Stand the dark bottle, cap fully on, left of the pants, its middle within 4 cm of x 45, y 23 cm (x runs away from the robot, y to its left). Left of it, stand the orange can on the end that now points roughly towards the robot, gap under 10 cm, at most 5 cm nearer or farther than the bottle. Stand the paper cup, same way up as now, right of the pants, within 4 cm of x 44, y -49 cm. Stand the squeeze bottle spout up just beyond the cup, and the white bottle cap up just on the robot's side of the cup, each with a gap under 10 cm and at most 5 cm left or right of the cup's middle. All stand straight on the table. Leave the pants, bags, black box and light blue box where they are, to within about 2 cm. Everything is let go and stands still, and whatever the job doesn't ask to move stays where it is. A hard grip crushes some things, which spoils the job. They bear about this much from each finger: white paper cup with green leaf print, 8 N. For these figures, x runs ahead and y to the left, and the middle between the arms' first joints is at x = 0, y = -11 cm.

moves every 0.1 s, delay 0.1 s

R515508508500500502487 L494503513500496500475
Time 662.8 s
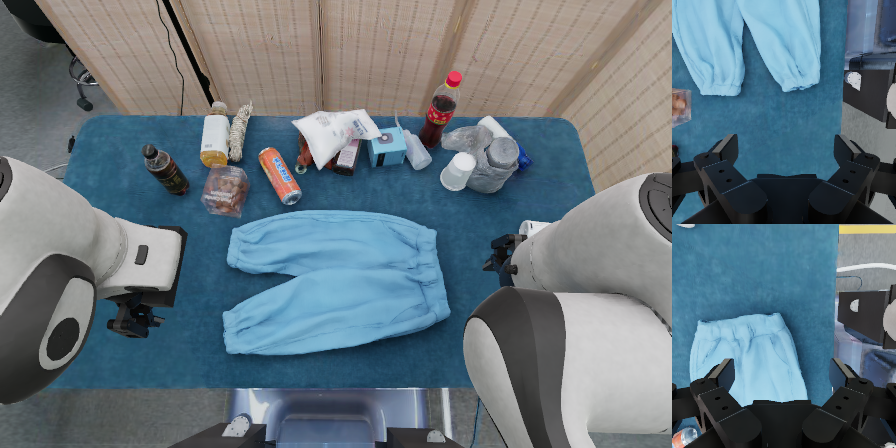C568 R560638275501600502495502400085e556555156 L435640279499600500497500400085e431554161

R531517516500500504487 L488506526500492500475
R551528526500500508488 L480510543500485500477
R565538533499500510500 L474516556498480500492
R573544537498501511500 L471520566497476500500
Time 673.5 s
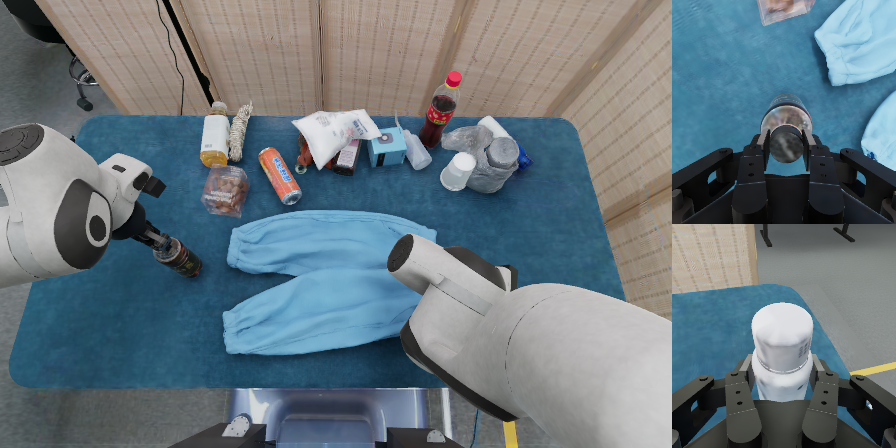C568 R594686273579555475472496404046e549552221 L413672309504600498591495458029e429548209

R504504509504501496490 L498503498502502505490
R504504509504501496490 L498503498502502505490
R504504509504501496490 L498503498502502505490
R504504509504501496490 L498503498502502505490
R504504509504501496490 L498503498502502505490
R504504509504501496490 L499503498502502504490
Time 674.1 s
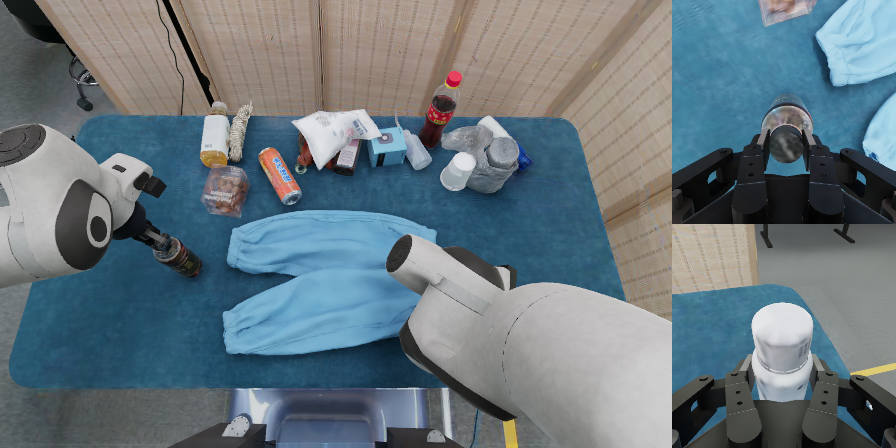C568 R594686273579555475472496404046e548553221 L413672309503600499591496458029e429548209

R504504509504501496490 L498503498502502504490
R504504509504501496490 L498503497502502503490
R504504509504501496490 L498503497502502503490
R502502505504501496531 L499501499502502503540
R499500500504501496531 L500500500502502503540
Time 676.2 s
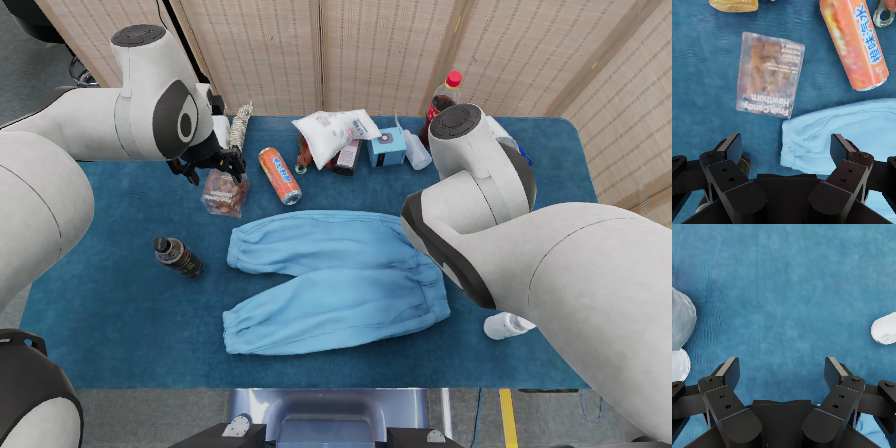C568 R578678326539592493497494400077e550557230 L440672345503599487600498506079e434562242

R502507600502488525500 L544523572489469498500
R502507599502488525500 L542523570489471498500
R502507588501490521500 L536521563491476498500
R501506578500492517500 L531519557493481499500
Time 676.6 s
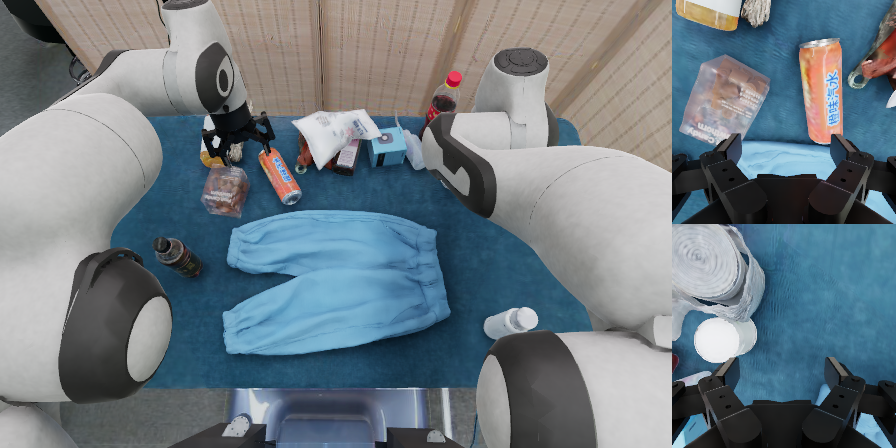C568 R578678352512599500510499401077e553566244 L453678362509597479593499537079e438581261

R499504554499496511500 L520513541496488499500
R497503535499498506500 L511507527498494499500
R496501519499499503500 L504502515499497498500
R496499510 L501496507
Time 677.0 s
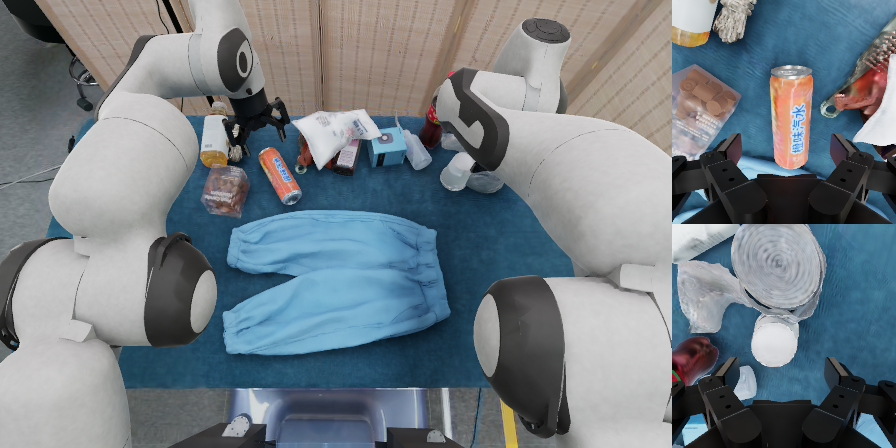C568 R578680366501600501515501401077e558576255 L459684373512596476588501548079e440599271

R498497505 L499494504
R500496504 L499494502
R501497504 L499497502
R501499504 L500501502
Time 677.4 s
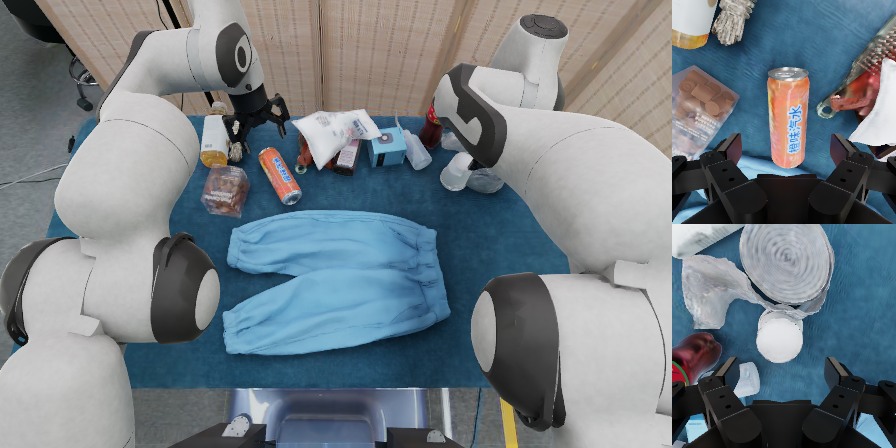C568 R577680368500600500516500401077e558577256 L459682374513596476587500549079e440601272

R501502503 L500504501
R500503502 L500504501
R500503500 L499502500
L499500500
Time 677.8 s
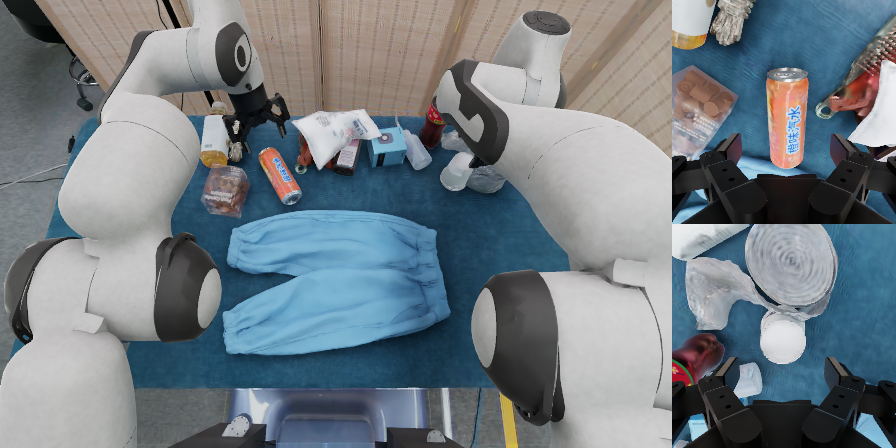C568 R578680369499600500516500401077e558578257 L459683375514596475587500549079e440603272

L499498500
R500498500 L500497500
R500498500 L500497499
R500498499 L501498499
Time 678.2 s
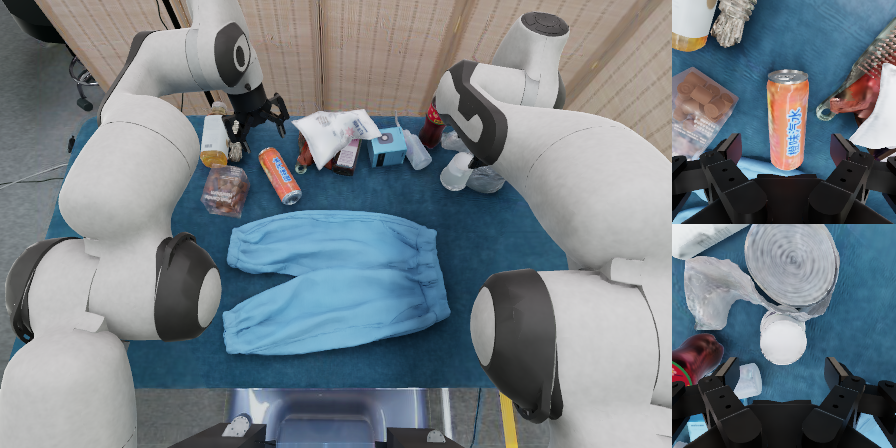C568 R578680369499600500516500401077e558579257 L459683375514596476587500549079e440603272

L501499498
L501499498
L501499498
L501499498
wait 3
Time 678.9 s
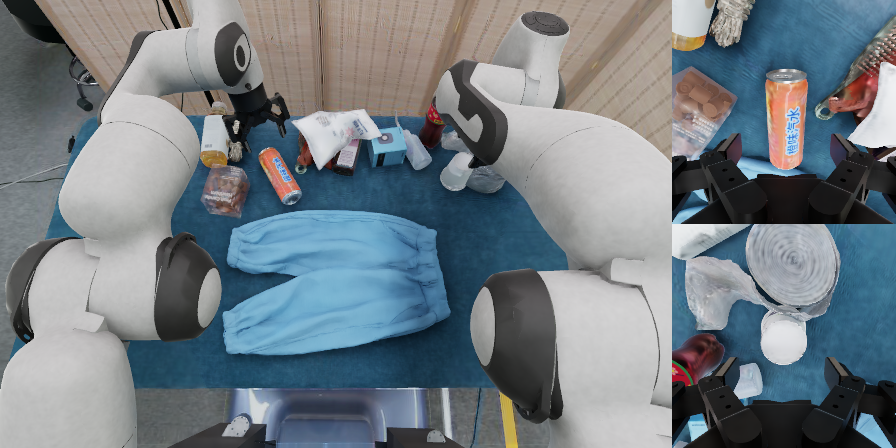C568 R578680369499600500516500401077e558579257 L459683375514596476587500549079e440603272

hold
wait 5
R500501498
hold
hold
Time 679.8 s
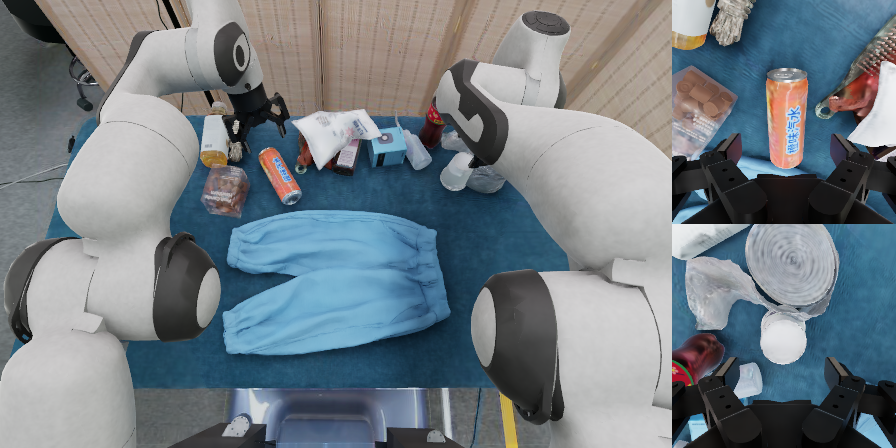C568 R578680369499600500516500401077e558578257 L459683375514596476587500549079e440603272

hold
hold
hold
hold
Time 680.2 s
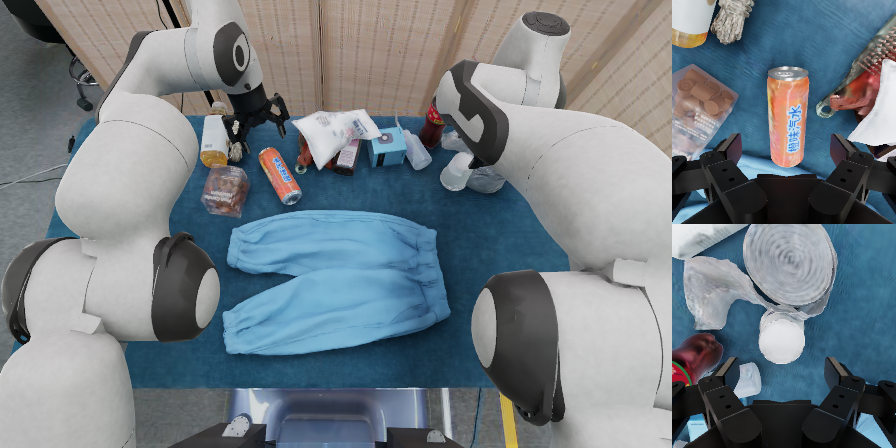C568 R578680368499600500516500401077e558578257 L459682374514596475587500549079e440602272

R502509502 L501514502502501501500
R504517503 L502528502503501502500
R505527504 L502543503504501502500
R506534506 L502552502503501503500
R505537507 L502554502503502503500
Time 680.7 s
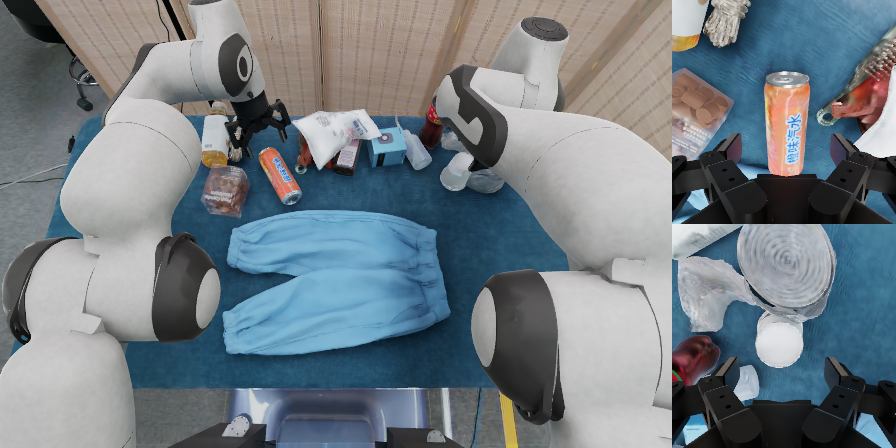C568 R578683367500600500515500401077e559579257 L460689374514596477586499550079e440603272

R503536508 L501553504502502502500
R501530508 L500546506503502502500
R500525508 L500539508503503502500
R500516508 L500526509503503502500
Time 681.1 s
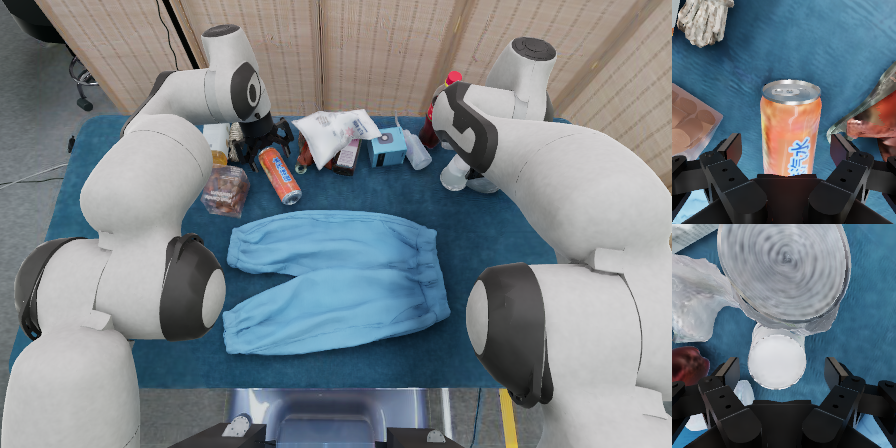C568 R579691367500600499515499401077e559582259 L460702373514596477586500551079e440605273

R500510508 L500516509503503501500
R500506508 L500509510503503501500
R500505508 L500506510503503501500
R501505507 L500506510503503501500
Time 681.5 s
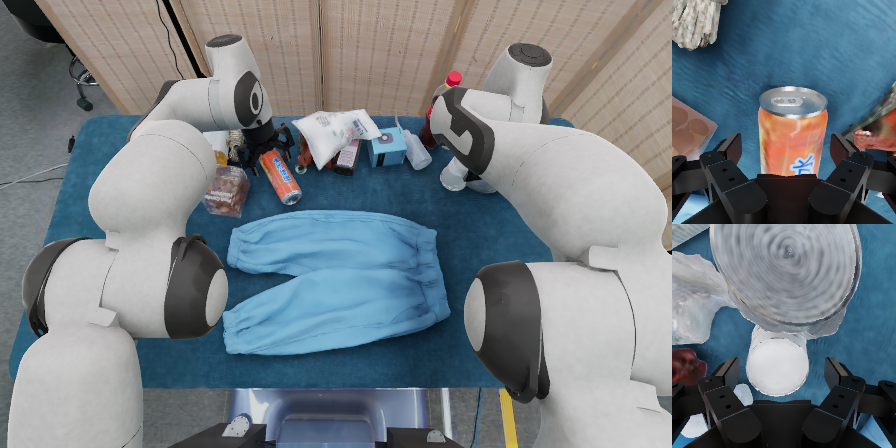C568 R579694368500600499515500401077e559583260 L460706372513596477586500551079e441607273

R501504507 L500506510503503501500
R501503506 L500506509502503501500
R500502505 L500506507502502501500
R500500502 L499505506
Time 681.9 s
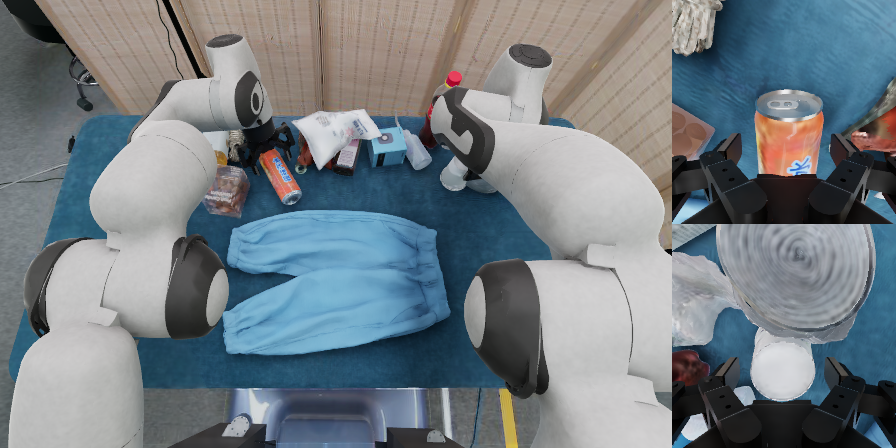C568 R579695369499600500515500401077e559584261 L460706374513597478587499550079e441608274

R499499500 L499504504
R500498499 L499501502
R500498498
R500499498 L499498500
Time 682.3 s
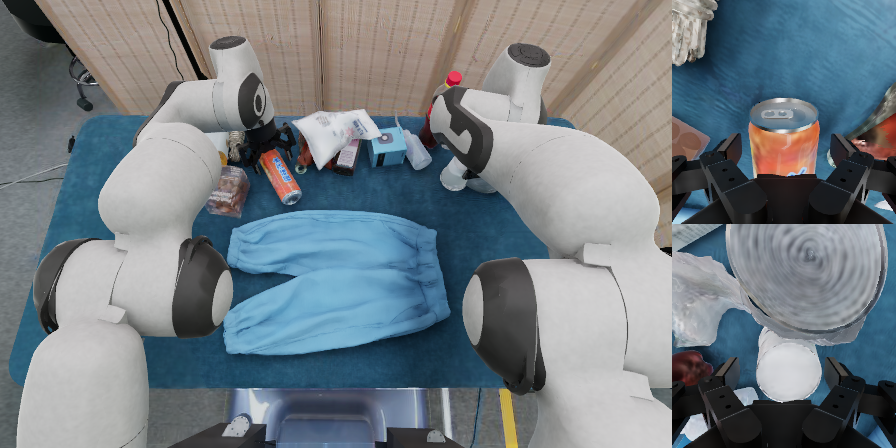C568 R579695370500600501516501401077e559585262 L460708375512597479587499549079e441610274

R500499497 L499498499
R500499497 L499499498
R500499497 L499499497
R500499497 L499499497
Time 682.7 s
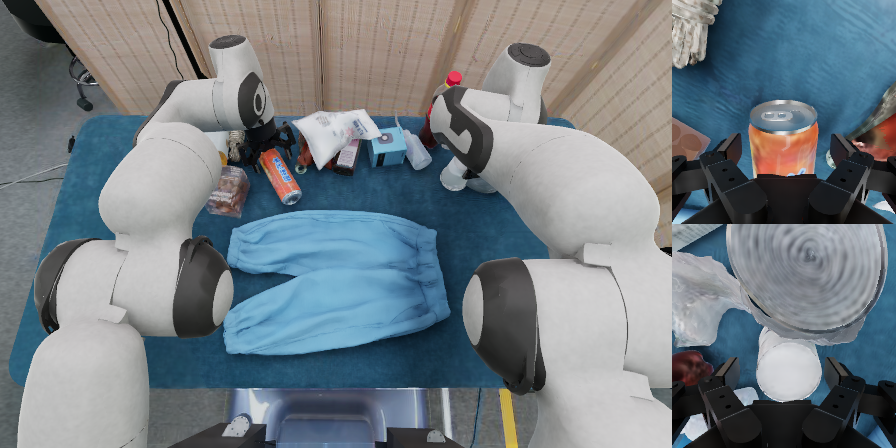C568 R579695370499600500516501401077e559585262 L460708375512597480587499549079e441610274

R500499498 L500499497
R500499498 L500499497
R500499499 L500499497
L500499497
L500499497
L500499497
L500499497
L500499497
L500499498
L500498498
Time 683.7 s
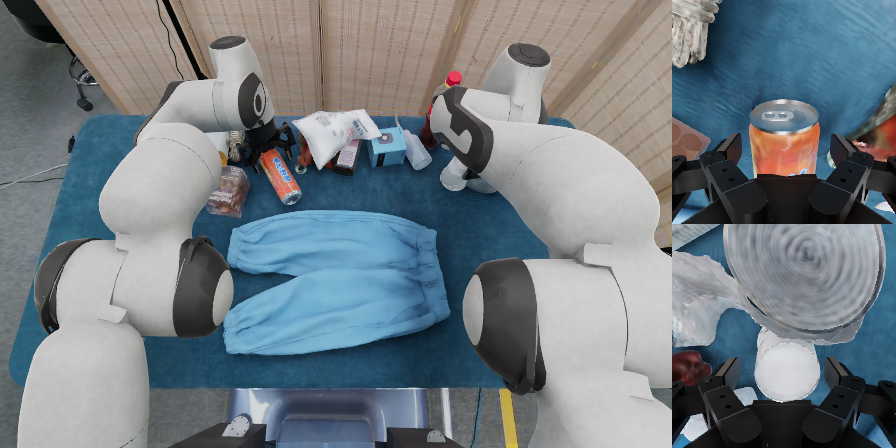C568 R579695370499600500516500401077e559585261 L460708375512597479587500549079e441610274

L500498499
L500497499
L500498499
L500498499
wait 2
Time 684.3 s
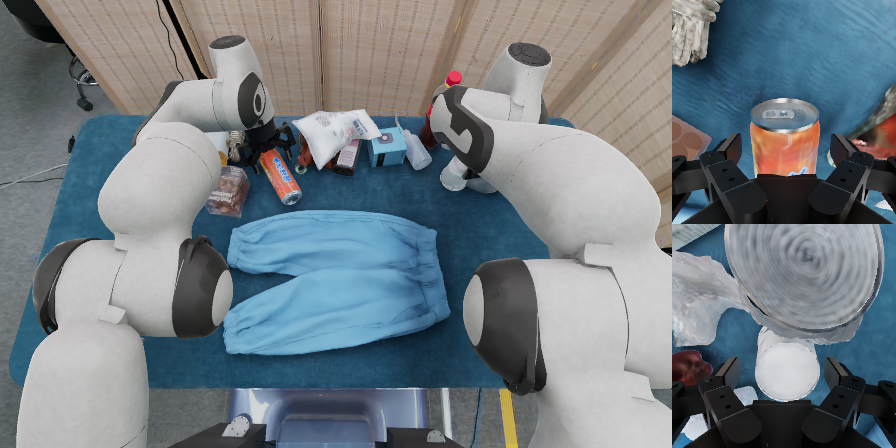C568 R579695370499600500516500401077e559585261 L460708375512597479587500549079e441609274

hold
hold
hold
R500500499500500499481 L500500500500500500460
R500500499500500499481 L500500501500500500460
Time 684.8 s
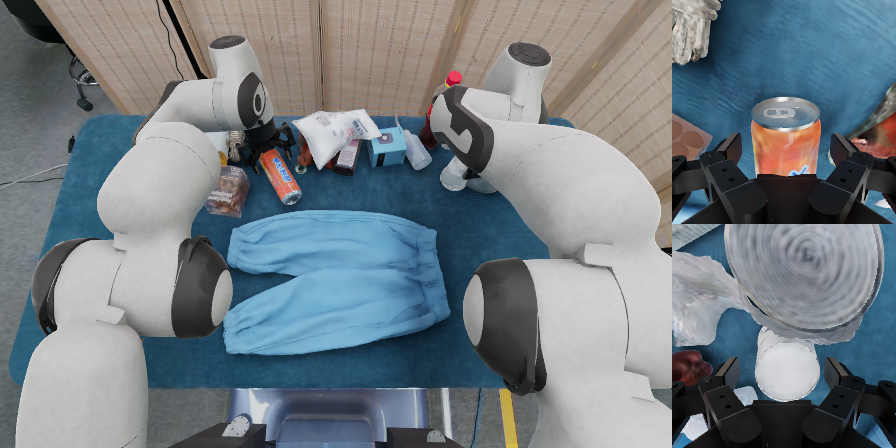C568 R579695370499600500516500401076e559585261 L460708375512597479587500549078e441609274

R500500499500500499482 L500500501500500500460
L500500501500500500460
L500500501500500500460
L500500501500500500460
